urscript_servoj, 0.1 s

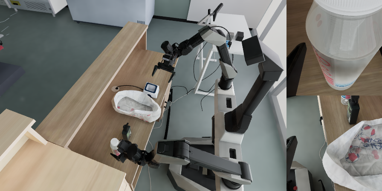R joints 18 116 -82 -4 51 -32, 427 -72 310, 25 91 -34, 96 -26 0, 100. L joints 4 149 -76 -59 -18 8, 585 318 106, 90 -24 -35, -26 -96 -1, 80. Camera 355 597 982, 16 -60 -78, -97 -25 -1
servoj([0.3139, 2.0235, -1.4323, -0.0652, 0.8885, -0.5649]) # right
rq_move(12) # right
servoj([0.0708, 2.6045, -1.3213, -1.0300, -0.3107, 0.1400]) # left
rq_move(60) # left

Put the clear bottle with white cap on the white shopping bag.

rq_move(11) # right
servoj([0.0694, 2.6200, -1.3426, -1.0179, -0.3094, 0.1382]) # left
rq_move(159) # left
